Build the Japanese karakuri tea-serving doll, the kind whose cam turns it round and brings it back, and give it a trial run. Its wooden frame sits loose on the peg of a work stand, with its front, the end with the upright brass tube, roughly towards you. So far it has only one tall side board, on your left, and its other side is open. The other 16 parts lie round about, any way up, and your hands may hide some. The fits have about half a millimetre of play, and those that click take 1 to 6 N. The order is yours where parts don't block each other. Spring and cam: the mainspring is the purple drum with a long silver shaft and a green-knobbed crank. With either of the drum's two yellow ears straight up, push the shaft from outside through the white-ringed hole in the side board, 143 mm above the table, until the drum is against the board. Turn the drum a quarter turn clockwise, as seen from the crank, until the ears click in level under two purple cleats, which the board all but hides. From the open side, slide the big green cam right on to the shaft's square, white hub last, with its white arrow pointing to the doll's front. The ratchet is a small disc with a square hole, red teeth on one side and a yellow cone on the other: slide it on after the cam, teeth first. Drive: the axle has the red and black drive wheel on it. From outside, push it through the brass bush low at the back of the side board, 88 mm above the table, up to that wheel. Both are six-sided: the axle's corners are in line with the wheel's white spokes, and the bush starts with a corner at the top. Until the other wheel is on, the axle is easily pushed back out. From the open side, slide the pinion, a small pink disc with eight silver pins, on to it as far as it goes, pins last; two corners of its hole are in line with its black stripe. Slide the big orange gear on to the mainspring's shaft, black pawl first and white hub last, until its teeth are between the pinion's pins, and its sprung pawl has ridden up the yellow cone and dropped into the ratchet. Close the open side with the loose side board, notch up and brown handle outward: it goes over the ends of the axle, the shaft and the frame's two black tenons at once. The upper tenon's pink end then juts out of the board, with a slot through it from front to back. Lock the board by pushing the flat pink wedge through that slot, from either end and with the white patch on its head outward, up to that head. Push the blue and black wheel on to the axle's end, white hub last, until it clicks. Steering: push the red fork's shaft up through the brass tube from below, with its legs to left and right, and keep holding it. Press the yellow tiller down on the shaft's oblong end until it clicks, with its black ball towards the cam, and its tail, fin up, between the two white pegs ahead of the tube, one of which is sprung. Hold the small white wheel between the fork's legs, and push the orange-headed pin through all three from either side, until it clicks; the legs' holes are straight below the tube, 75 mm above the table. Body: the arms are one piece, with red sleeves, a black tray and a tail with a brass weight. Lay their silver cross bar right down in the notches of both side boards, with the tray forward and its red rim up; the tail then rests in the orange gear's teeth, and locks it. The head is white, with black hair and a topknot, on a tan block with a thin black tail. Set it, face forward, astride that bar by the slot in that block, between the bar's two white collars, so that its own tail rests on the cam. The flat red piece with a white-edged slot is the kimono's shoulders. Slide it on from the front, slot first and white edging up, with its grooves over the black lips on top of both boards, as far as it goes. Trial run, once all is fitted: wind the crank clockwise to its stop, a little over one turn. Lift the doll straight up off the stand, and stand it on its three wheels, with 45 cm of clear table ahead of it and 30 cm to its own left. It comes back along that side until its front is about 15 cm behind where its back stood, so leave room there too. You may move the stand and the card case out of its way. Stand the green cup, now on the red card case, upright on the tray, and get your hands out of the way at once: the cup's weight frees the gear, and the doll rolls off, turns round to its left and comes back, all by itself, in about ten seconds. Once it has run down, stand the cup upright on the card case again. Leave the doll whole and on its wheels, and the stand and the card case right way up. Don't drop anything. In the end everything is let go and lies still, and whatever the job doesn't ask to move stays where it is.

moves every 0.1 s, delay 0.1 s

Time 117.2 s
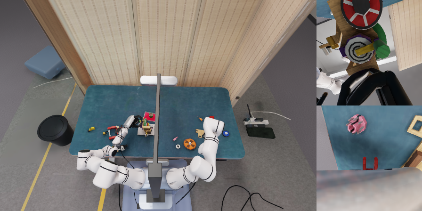C557 R612814363529591470495533594022e583705344 L478781387599491496501469595000e401740308

R471495520490496498490
R471495520491494499490
R470495520492492500490
R478497515495494501490
R481497512497493503490
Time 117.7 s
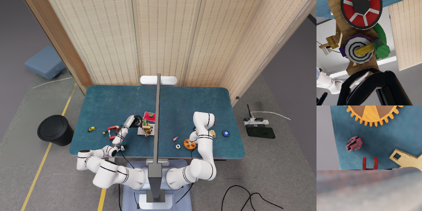C557 R598813371535584458485549586022e572694347 L478781387599491496501469595000e401740308

R479497512497489505490
R477497512500486509490
R481497508502485511490
R483498504503486512490
R482498506503485512490
